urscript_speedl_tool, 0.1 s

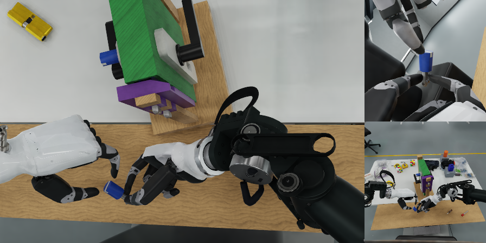R -237 684 -60, -74 1 -67, -42 78 47, 7, tips -4 122 201, -4 150 205, -13 120 143, -34 125 144, -52 130 146. L -256 648 -35, 35 80 -49, 75 8 66, 30, tips 11 110 206, 12 161 211, 20 119 144, 41 125 145, 59 131 146. Camera 859, -21 97 8, 98 21 0

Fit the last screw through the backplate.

speedl(in_tool([0.000, 0.000, 0.000, 0.00, 0.00, 0.00]), a=5) # right
rq_move(255) # right
set_thumb([0.000, 0.000, 0.000]) # right
set_index([0.000, 0.000, 0.000]) # right
set_middle([0.000, 0.000, 0.000]) # right
set_ring([0.000, 0.000, 0.000]) # right
set_little([0.000, 0.000, 0.000]) # right
speedl(in_tool([-0.001, -0.005, 0.025, 0.03, -0.01, -0.01]), a=5) # left
rq_move(169) # left
set_thumb([0.000, 0.000, 0.000]) # left
set_index([0.000, 0.000, 0.000]) # left
set_middle([0.000, 0.000, 0.000]) # left
set_ring([0.000, 0.000, 0.000]) # left
set_little([0.000, 0.000, 0.000]) # left
